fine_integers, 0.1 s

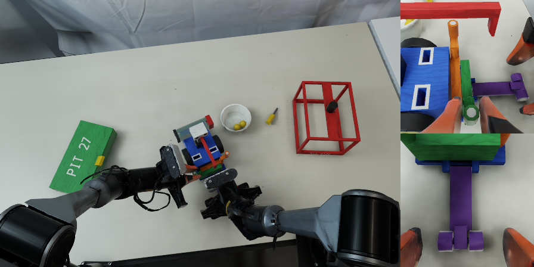R 169 -63 23, 42 12 -90, 28 -96 1, 63. L 227 13 79, 17 -79 -59, -97 -22 2, 12. Camera 9 -5 867, 39 -1 -92, -12 -99 -4
16885,-6314,2296,-29783,-4271,-6837,6283,22742,1282,7897,18678,-14704,9304,1200

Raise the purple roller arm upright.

16695,-6222,2172,-29749,-4448,-6799,6382,22312,1181,7721,18525,-14841,9106,660
